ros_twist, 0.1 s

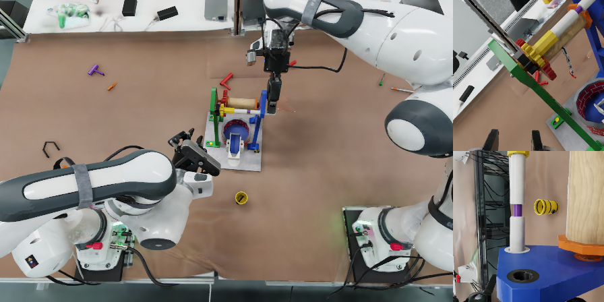R 353 -103 286, -83 8 -56, 56 -4 -83, 33. L 265 143 280, 88 -11 -46, -41 -68 -61, 31. Camera -10 28 930, 33 2 -94, 0 -100 -3

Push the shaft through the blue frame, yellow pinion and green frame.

right_twist: {linear: {x: 0.006, y: 0.007, z: 0.003}, angular: {x: 0.00, y: 0.00, z: 0.00}}
right_gripper: {position: 0.034}
left_twist: {linear: {x: 0.000, y: 0.000, z: 0.000}, angular: {x: 0.00, y: 0.00, z: 0.00}}
left_gripper: {position: 0.030}
